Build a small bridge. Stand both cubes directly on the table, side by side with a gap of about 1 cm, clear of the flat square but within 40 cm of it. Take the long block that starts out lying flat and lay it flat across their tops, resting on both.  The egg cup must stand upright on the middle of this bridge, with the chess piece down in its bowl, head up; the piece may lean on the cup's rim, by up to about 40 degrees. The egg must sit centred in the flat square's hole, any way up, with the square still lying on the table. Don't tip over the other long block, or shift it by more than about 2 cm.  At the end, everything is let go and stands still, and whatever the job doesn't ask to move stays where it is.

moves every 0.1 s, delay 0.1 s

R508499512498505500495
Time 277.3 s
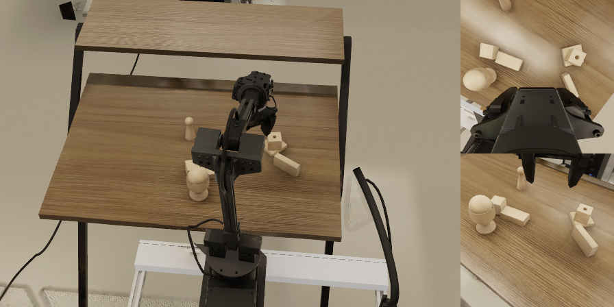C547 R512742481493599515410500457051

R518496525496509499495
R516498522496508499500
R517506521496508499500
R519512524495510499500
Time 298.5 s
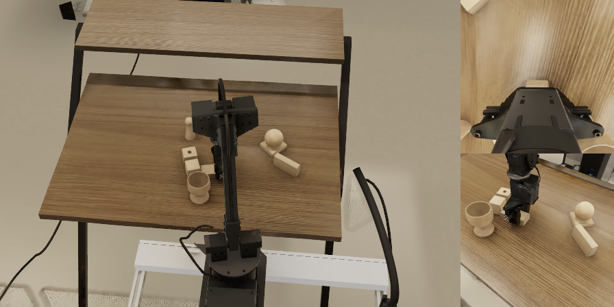C547 R497773484501600501492499600029

R500500500500500500491
R500500500500500500491
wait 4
R499480501
R499460502
R498464504501492500490
R497476508504484501490
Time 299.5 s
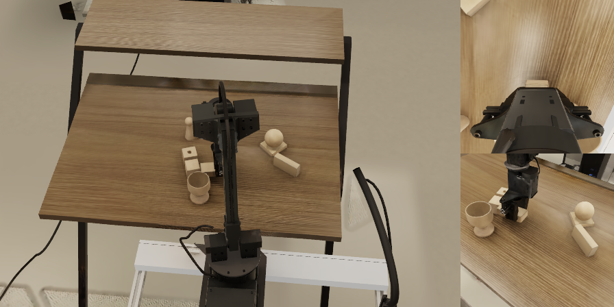C547 R496765483501600498486502599029

R497487504502481500490
R496489504502481500490
R494489505502481500490
R494490505501482500490
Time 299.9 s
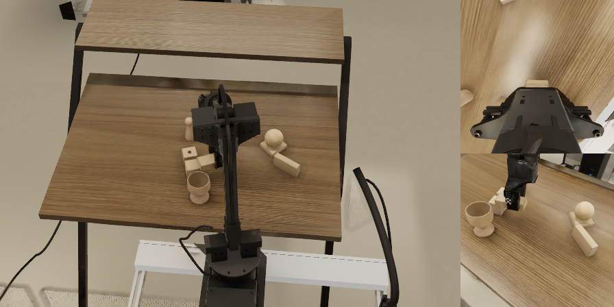C547 R495762484501600498462502593029

R493490506501481500490
R493492506501481500490
R492493506501481500490
R491495505501481500490
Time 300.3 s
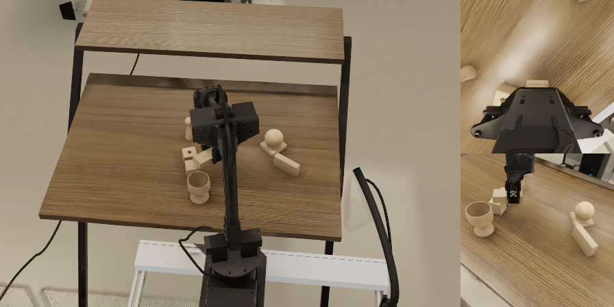C547 R492760486501600500438501578029

R491496505501481500490
R491496505501481500490
R492497505500481500490
R492499505500481500490
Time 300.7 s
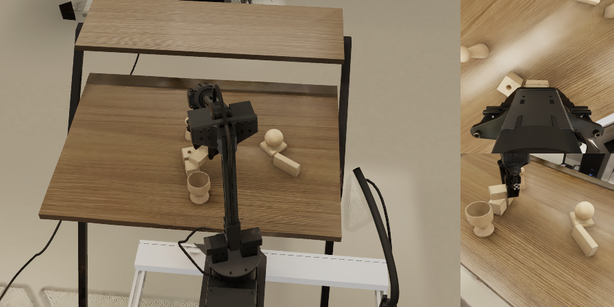C547 R488759487500600501418500558029

R491499505500481500490
R491499504500481500490
R492498505500481500490
R492498505500481499490
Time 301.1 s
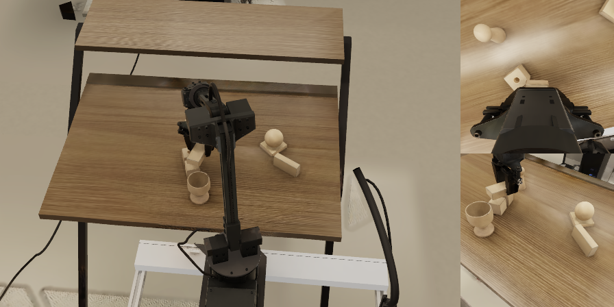C547 R485759488500600501405500532029

R492499505500482499490
R491499504500481500490
R492499505499481500490
R492500505500481500490
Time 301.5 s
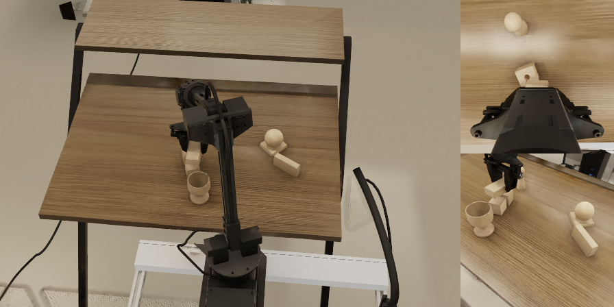C547 R482760490500600501400500505029

R492502505500481500490
R493503504500481500490
R496505503500489500490
R498506503
